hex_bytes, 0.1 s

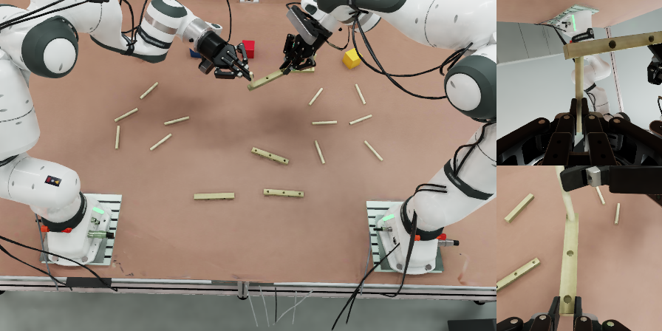R 131 926 739, -54 79 -29, -47 0 88, 17. L 16 878 675, 76 11 -64, 65 -22 73, 8. Camera 1169, 1 91 40, 100 -2 0

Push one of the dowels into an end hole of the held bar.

8047FA7FE800800800FF08078197EF7FF7D07B6FEC
